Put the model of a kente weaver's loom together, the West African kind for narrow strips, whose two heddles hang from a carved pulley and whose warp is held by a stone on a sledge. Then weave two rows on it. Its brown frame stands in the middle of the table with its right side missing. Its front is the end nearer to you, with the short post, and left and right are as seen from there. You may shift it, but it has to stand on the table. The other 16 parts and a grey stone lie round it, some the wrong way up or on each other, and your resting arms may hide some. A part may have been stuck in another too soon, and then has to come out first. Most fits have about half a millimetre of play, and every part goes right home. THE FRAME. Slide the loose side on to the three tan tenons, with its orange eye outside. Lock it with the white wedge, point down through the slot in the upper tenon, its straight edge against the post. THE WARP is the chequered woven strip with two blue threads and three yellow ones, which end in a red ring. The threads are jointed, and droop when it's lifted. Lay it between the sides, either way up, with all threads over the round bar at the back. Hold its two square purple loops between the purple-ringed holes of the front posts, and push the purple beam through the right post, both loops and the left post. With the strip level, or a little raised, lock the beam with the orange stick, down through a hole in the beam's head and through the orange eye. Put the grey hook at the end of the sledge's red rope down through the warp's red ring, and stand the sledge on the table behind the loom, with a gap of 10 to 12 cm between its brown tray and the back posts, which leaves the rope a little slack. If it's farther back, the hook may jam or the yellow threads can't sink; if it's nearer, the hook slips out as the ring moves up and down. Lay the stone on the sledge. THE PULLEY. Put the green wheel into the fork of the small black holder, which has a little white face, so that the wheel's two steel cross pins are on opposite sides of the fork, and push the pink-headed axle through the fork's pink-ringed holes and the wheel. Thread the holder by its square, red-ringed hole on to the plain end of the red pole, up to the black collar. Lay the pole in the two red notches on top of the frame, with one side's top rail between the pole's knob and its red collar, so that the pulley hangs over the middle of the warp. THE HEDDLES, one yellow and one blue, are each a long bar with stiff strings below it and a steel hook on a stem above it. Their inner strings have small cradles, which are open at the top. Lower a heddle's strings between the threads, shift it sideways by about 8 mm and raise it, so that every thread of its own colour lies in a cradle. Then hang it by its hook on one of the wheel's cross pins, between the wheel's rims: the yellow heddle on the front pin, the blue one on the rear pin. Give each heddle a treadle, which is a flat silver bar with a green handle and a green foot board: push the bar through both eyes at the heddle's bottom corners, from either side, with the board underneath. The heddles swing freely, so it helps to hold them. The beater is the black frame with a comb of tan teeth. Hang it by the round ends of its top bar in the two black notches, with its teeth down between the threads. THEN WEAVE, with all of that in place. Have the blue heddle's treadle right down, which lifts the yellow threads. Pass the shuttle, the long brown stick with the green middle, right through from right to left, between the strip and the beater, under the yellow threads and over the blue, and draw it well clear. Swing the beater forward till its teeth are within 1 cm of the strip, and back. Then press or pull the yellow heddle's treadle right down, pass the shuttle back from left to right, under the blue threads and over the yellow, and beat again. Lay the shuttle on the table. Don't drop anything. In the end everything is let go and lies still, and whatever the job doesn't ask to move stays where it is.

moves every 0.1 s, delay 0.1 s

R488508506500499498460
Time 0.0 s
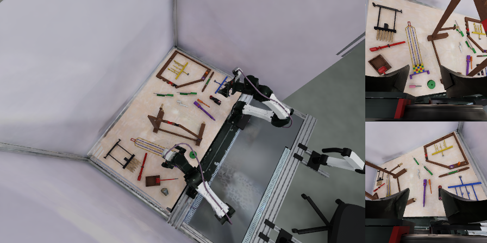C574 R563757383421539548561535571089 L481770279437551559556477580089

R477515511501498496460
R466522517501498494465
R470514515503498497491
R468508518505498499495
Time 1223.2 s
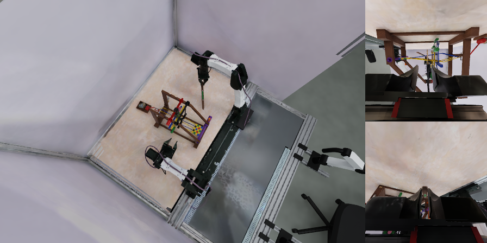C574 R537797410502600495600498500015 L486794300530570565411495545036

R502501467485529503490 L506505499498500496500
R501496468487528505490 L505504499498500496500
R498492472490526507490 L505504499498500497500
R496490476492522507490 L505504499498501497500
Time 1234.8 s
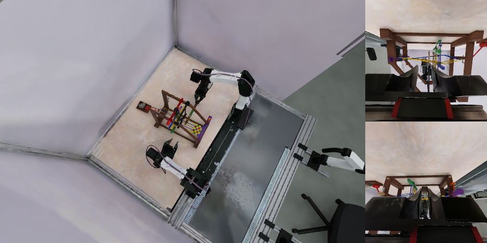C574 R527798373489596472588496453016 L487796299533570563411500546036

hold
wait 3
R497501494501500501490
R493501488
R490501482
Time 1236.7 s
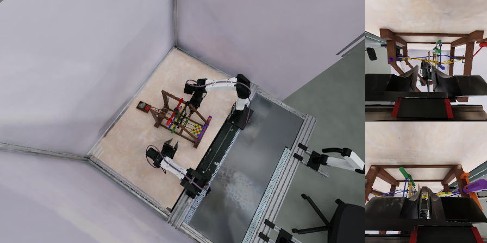C574 R517798355489595472589496454015 L487796299533570563411500546036

R494501497
R494501495
R494501494
R494501495
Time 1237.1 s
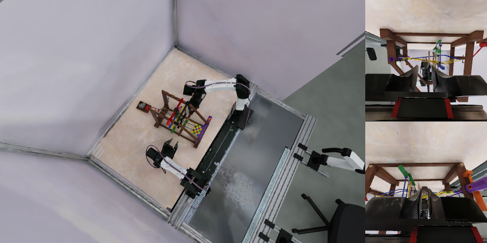C574 R516798353489595471588496453016 L487796299533570563411500546036

R495501499
R496501501
R498501503
R498501503
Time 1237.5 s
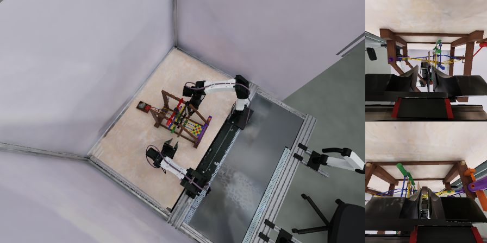C574 R515798351489595471588496453016 L487796299533570563411500546036

R499501503
R499501503
R499501503
R499501503
R499501503
R499501503
R499501502
hold
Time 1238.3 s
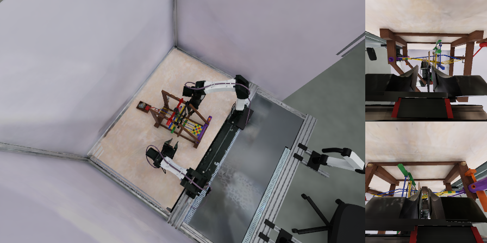C574 R514799352489595472588497453016 L487796299533570563411500546036

hold
hold
hold
L503502506
L506504512501500500500
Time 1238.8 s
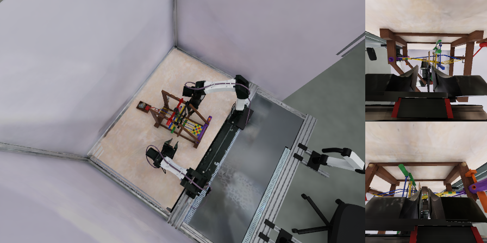C574 R514799352488596473588497453016 L487796300533570563411500546036

L509507516
L509509518
L508511516
L507511514
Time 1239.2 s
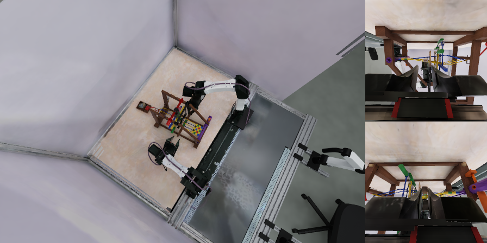C574 R514799352488596473588497453016 L490796304534570563412500548036

L504510512501497500500
L502509507
L501509506
L502509506
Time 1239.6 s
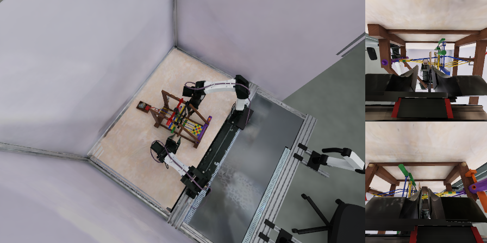C574 R514799352488596473588497453016 L492797308534569564412500547036

L504509507
L505510507
L504510506
L502509503
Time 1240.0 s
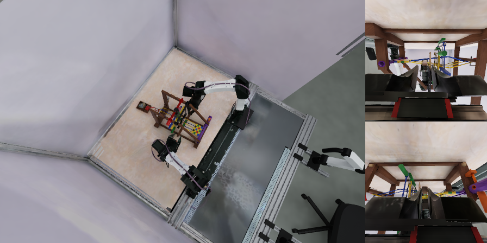C574 R514799352488596473588497453016 L493798310533569564412499547036

L501508500
L500507499
L501507498
L501507498
